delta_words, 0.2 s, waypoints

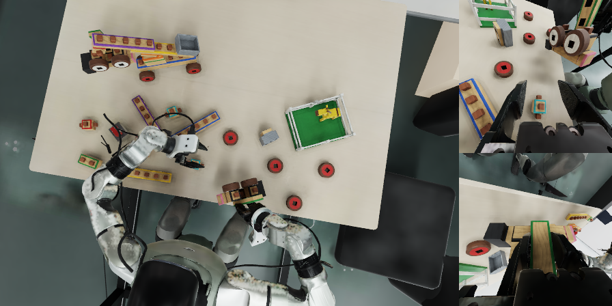R 43 833 -93, -49 82 30, -87 -45 -18, 31. L -77 820 44, 78 56 -27, -14 -26 -96, 51. Camera 935, 0 100 7, 100 0 0

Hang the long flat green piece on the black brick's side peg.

R right 5 down 16 away 5 tipaway 6 cw 1 tipright 11 close 31 L tipaway 0 close 1
